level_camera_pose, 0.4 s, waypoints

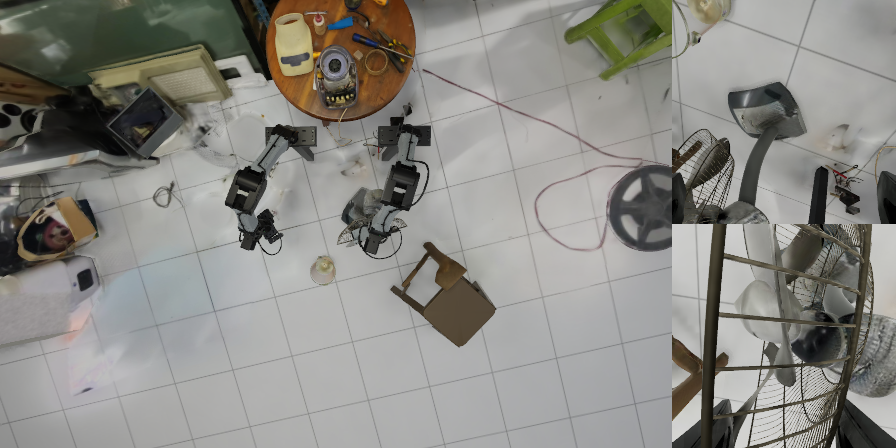R 111 1414 -138, 0 99 -12, -39 11 91, 52. L -332 1437 -126, 29 95 -10, -50 24 84, 98. Camera 1320, -4 100 -8, 100 4 0
R528854216500599488461511591052 L417859219529595490450524584098

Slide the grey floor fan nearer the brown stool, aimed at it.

R538854220508599490435512575048 L417859218
